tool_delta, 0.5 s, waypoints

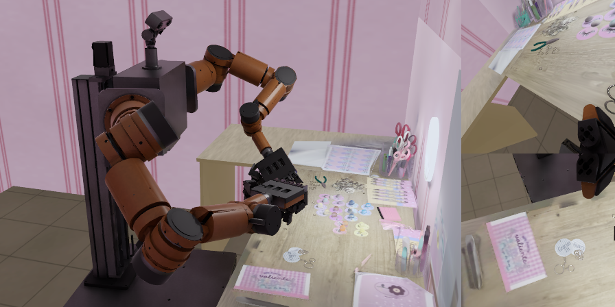R 136 741 1418, -14 98 17, -95 -8 -29, 51, tips -96 -73 150, -104 -125 153, -80 -143 151, -37 -90 44, -19 -109 35. L 208 839 1795, 25 82 51, 81 11 -57, 50, tips -96 74 149, -101 117 138, -80 144 150, -37 91 42, -18 109 34. Base. Camera 856, 0 34 94, 100 0 0

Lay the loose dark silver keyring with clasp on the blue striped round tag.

R500500500500500500499t500501500i500500500m501501500r500500500l500500500 L485495490495501508499t500500500i500500500m500500500r500500501l500500500 B500500500
